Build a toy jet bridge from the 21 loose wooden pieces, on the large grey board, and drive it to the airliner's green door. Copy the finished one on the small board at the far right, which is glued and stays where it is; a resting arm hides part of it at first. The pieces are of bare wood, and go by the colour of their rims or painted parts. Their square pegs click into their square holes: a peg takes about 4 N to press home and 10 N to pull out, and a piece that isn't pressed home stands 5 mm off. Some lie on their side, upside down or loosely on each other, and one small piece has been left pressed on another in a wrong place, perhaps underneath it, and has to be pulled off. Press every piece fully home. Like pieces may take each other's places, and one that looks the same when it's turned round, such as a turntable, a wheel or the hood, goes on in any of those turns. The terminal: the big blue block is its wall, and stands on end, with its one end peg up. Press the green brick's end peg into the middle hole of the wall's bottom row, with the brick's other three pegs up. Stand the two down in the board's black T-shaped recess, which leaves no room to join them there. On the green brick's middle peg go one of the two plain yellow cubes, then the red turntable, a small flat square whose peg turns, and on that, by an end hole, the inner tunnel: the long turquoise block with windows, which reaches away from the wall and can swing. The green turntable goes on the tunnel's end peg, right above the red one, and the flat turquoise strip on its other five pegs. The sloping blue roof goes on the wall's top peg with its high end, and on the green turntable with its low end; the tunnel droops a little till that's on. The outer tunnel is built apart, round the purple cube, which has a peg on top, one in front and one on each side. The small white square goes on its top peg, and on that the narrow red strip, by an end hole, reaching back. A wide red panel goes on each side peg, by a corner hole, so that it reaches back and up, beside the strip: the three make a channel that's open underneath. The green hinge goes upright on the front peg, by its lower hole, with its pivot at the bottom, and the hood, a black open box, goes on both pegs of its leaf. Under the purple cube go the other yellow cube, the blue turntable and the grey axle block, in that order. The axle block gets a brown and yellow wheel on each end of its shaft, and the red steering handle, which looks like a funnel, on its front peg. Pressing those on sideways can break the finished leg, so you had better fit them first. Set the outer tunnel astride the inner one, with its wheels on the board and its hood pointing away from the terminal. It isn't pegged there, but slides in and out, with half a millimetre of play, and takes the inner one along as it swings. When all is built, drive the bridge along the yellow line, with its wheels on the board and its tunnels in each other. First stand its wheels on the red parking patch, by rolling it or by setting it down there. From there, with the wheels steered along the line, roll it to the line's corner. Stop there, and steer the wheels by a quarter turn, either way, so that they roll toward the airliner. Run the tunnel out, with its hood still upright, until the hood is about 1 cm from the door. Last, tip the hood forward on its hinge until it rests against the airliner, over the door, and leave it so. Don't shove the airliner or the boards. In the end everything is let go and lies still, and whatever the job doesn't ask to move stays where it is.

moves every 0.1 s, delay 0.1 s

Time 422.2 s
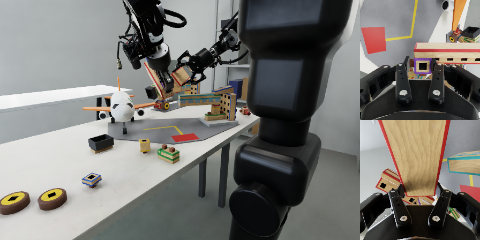C517 R491523463421557476441420504064e589438490 L484526440514575564453448571042e466446342

R503498478513485500490
R501497479513485501490
R501498479514485502490
R503500481514486502490
